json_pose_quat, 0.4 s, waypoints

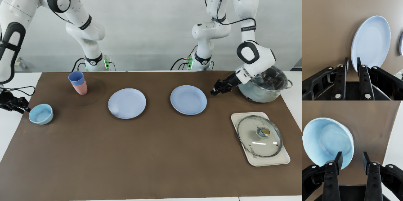R 510 -677 81, -2 25 -97, 8 -96 -25, 38. L 398 376 75, 5 -62 -79, 6 -78 62, 21. Camera 1043 -36 899, -58 4 -81, 3 100 2
{"right": {"position": [0.510, -0.677, 0.081], "rotation": [0.128, -0.991, -0.041, 0.007], "gripper": 0.038}, "left": {"position": [0.398, 0.376, 0.075], "rotation": [0.327, 0.944, 0.039, 0.012], "gripper": 0.021}}

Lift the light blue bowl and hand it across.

{"right": {"position": [0.511, -0.667, 0.040], "rotation": [0.127, -0.991, -0.038, 0.004], "gripper": 0.039}, "left": {"position": [0.398, 0.376, 0.074], "rotation": [0.327, 0.944, 0.038, 0.013], "gripper": 0.022}}
